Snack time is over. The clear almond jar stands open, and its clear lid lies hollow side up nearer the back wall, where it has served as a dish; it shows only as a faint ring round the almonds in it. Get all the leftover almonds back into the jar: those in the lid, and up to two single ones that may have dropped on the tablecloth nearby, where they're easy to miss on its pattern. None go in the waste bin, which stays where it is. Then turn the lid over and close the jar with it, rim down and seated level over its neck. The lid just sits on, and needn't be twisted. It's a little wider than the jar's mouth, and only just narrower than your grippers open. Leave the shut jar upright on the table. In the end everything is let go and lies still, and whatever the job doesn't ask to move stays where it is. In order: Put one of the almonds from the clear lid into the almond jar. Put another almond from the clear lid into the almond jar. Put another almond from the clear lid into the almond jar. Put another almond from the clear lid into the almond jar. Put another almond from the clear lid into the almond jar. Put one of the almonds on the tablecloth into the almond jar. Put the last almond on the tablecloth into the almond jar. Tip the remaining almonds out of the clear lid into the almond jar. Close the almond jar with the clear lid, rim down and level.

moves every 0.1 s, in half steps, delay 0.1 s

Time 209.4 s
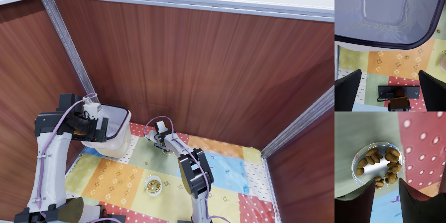C547 R508710365498593537537466587035 L423641337506587549600499490087

R498510534503488494500
R500504530506494499500
R500502528506498501500
R499498520
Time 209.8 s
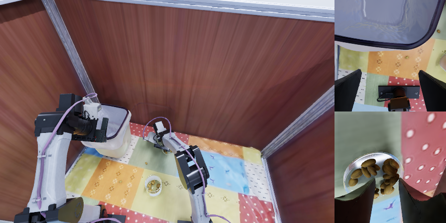C547 R508714368500593536529465589035 L423641337506587549600499490087

R498496514
R498496514
R498496514
R498496512
R498496514
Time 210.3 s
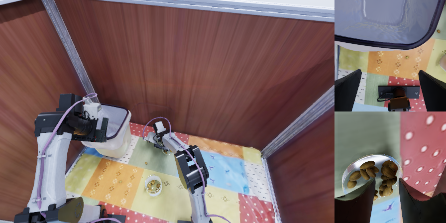C547 R508714369500593537528464589035 L423641337506587549600499490087

R499496510
R501496508
R503496506
R503496506
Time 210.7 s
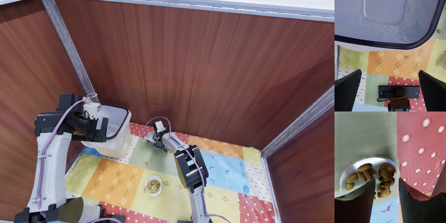C547 R507714370500593538528464589035 L423641337506587549600499490087

R502496504
hold
R498496500
R496496501
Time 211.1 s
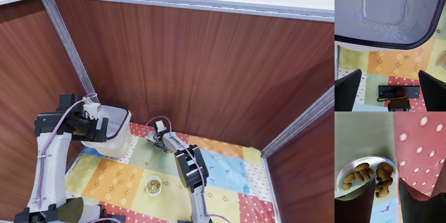C547 R508714370500593538529464589035 L423641337506587549600499490087

R496496501
R498496500
hold
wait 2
R500498498500500500466
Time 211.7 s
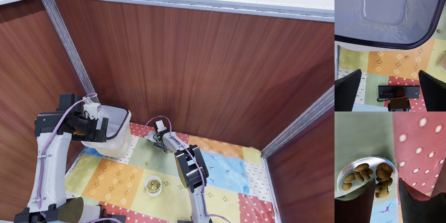C547 R508714370499593538529464589035 L423641337506587549600499490087

R500498498500500500466
R500498498500500500478
R500498498500500500478
R500498498500500500478
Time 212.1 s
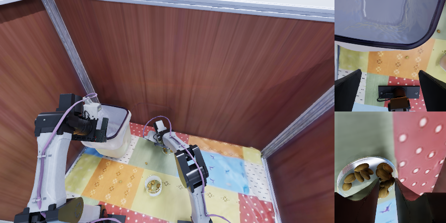C547 R508714370499593538529464589023 L423641337506587549600499490087

hold
R500492498
R498486496
R497472492
R495458491
R485430478501500504490
R478400469501498510490
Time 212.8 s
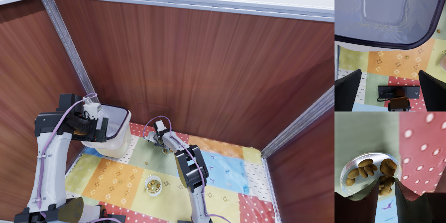C547 R509713368501594534528467590023 L423641337506587549600499490087

R460376439501498520490
R443368415499498526490
R433380388492496533490
R431398372485498536490
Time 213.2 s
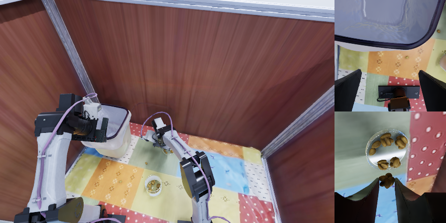C547 R505697357495595529528473592023 L423641337506587549600499490087

R433420359479498537490
R436436347474498536490
R440452344474498532490
R442462346476500529490
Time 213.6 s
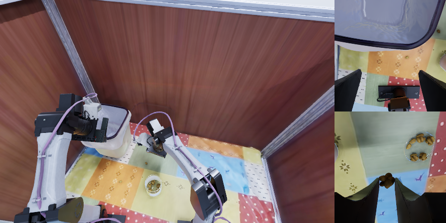C547 R495682337478595521529486595023 L423641337506587549600499490087

R450478359479502523490
R459490368480502517490
R470508389485504508490
R478522406488506504490
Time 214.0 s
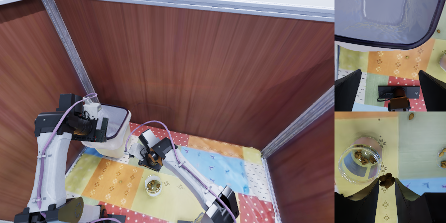C547 R486677316466593513527496596023 L423641337506587549600499490087

R490532435492508501490
R499534460494508499490
R505524477496508499490
R506516485
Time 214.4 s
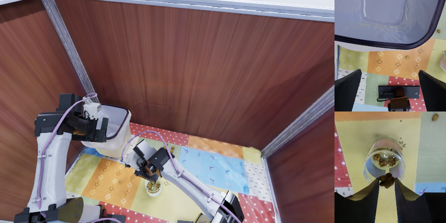C547 R483681307465593510528501596023 L423641337506587549600499490087

R505508489
R507506489
R507506489
R507506489
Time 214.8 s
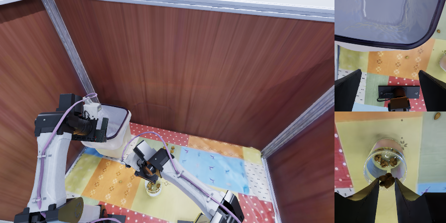C547 R483681307465593510530501595023 L423641337506587549600499490087

R505504491
R503502496
hold
hold
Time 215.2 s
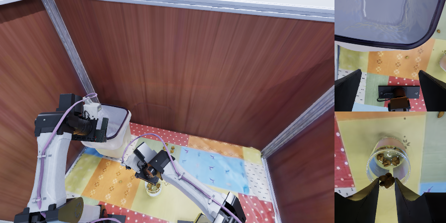C547 R484682305465593509530502595023 L423641337506587549600499490087

hold
hold
hold
R502528502
